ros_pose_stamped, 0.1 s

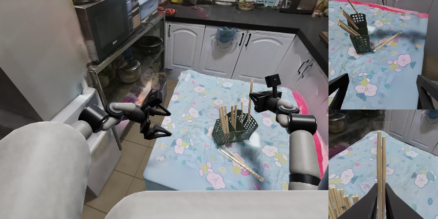R 601 -329 272, 90 26 -36, 29 -95 6, 10. L 433 43 283, 1 -89 -45, -100 0 -1, 89. Base. Camera 64 58 730, 70 0 -71, 0 -100 0
right_pose: {position: {x: 0.6007, y: -0.3287, z: 0.2717}, orientation: {x: -0.812, y: -0.139, z: -0.563, w: 0.061}}
right_gripper: {position: 0.0096}
left_pose: {position: {x: 0.4329, y: 0.0429, z: 0.2832}, orientation: {x: 0.602, y: -0.602, z: 0.373, w: 0.369}}
left_gripper: {position: 0.0891}
base: {forward: 0.0000, left: 0.0000, turn_left: 0.000}

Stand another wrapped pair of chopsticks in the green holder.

right_pose: {position: {x: 0.6051, y: -0.3349, z: 0.2473}, orientation: {x: -0.800, y: -0.122, z: -0.583, w: 0.068}}
right_gripper: {position: 0.0034}
left_pose: {position: {x: 0.4329, y: 0.0429, z: 0.2833}, orientation: {x: 0.602, y: -0.602, z: 0.373, w: 0.369}}
